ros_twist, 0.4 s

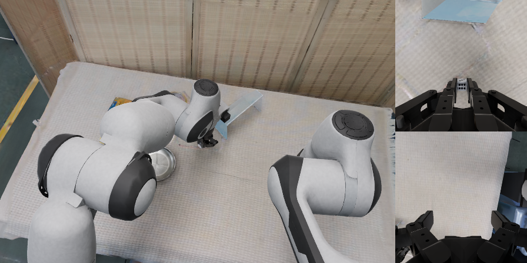R 336 -253 314, 0 -1 -100, -100 0 0, 85. L 584 6 56, 0 1 -100, -68 -73 -1, 15. Camera 27 -3 1116, 49 2 -87, 8 -100 2

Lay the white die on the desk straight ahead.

right_twist: {linear: {x: 0.000, y: 0.000, z: 0.000}, angular: {x: 0.00, y: 0.00, z: 0.00}}
right_gripper: {position: 0.085}
left_twist: {linear: {x: -0.018, y: -0.010, z: 0.001}, angular: {x: 0.00, y: 0.00, z: 0.00}}
left_gripper: {position: 0.000}
